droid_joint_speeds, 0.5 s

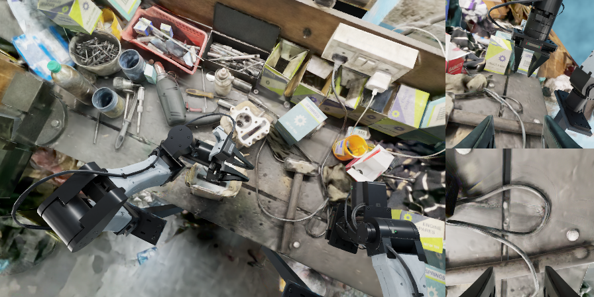R joints 20 88 69 -74 -1 105, 236 -221 124, -4 0 -100, -100 -9 4, 35. L joints -20 95 31 64 69 -21, 264 48 190, 2 -100 0, -93 -2 36, 34. Camera 184 74 844, 17 8 -98, 42 -91 0

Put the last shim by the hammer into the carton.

[0.30, -0.26, -0.42, 0.17, 0.01, 0.11, 0.64, 0.00, 0.00, 0.00, 0.00, 0.00, 0.00, 0.64]
